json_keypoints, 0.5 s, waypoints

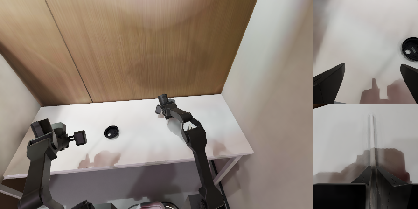R 576 -173 15, 59 -28 -76, -41 -91 1, 6. L 316 370 173, 66 11 -75, 17 -99 1, 75. Camera -100 -25 800, 70 -5 -72, -8 -100 -1
{"right": {"points": [504.9, -139.6, 106.1, 581.0, -161.3, 15.0, 570.4, -184.7, 15.3]}, "left": {"points": [236.9, 357.5, 262.9, 323.7, 323.7, 173.6, 307.4, 417.1, 172.8]}}

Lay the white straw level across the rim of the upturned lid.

{"right": {"points": [505.3, -139.6, 155.8, 581.3, -161.4, 64.6, 570.8, -184.5, 64.9]}, "left": {"points": [237.1, 357.1, 263.2, 323.9, 323.5, 173.8, 307.1, 417.5, 173.0]}}
